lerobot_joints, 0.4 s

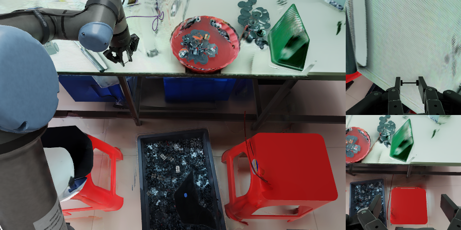R joints -71 -54 -111 -77 82 14, 376 -439 1141, 49 0 -87, 3 -100 1, 88. L joints -94 -124 -94 -52 90 -46, 636 201 728, 0 0 -100, 66 -75 0, 29. Camera 77 1 1463, 42 2 -91, 3 -100 -1
{"right_j1.pos": -71.3, "right_j2.pos": -53.9, "right_j3.pos": -111.2, "right_j4.pos": -76.8, "right_j5.pos": 81.6, "right_j6.pos": 13.7, "right_grip.pos": 100, "left_j1.pos": -94.4, "left_j2.pos": -124.4, "left_j3.pos": -93.6, "left_j4.pos": -52.1, "left_j5.pos": 90.4, "left_j6.pos": -46.5, "left_grip.pos": 34}

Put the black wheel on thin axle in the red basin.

{"right_j1.pos": -66.3, "right_j2.pos": -53.6, "right_j3.pos": -114.3, "right_j4.pos": -75.2, "right_j5.pos": 79.7, "right_j6.pos": 17.3, "right_grip.pos": 54, "left_j1.pos": -94.4, "left_j2.pos": -124.4, "left_j3.pos": -93.6, "left_j4.pos": -52.2, "left_j5.pos": 90.4, "left_j6.pos": -46.5, "left_grip.pos": 0}
